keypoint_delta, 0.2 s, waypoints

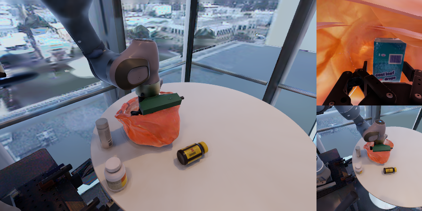R -40 425 507, 0 100 0, -88 0 -47, 75. Camera 454, -1 53 85, 100 2 0

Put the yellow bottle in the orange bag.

R499497499499501500499501500
